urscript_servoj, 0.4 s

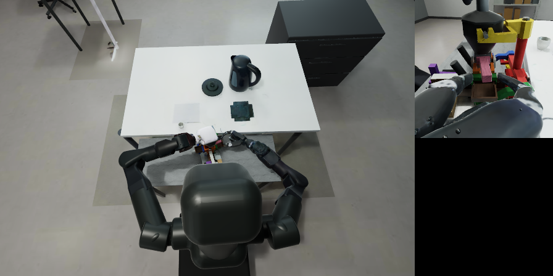R joints -37 -38 47 11 41 3 9, 466 -61 69, -21 94 -25, 98 22 -1, 32, tips -1 98 167, -3 152 182, -10 98 117, -31 99 119, -48 100 120. L joints -70 37 -62 -16 30 2 -36, 426 12 153, 22 1 -98, 27 -96 5, 26, tips -7 113 157, -6 164 167, 8 110 110, 33 113 109, 41 114 111. Camera 40 24 1092, 40 1 -92, -2 -100 -2
servoj([-0.6455, -0.6589, 0.8125, 0.1846, 0.7234, 0.0605, 0.1590]) # right
rq_move(162) # right
set_thumb([-0.001, 0.098, 0.167]) # right
set_index([-0.003, 0.152, 0.182]) # right
set_middle([-0.010, 0.098, 0.117]) # right
set_ring([-0.031, 0.099, 0.119]) # right
set_little([-0.048, 0.100, 0.120]) # right
servoj([-1.2174, 0.6491, -1.0763, -0.2798, 0.5322, 0.0276, -0.6239]) # left
rq_move(179) # left
set_thumb([-0.007, 0.113, 0.157]) # left
set_index([-0.006, 0.164, 0.167]) # left
set_middle([0.008, 0.110, 0.110]) # left
set_ring([0.033, 0.113, 0.109]) # left
set_little([0.041, 0.114, 0.111]) # left

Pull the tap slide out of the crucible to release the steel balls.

rq_move(153) # right
set_index([-0.003, 0.151, 0.182]) # right
servoj([-1.2244, 0.6563, -1.0608, -0.2885, 0.5318, 0.0309, -0.6206]) # left
rq_move(162) # left
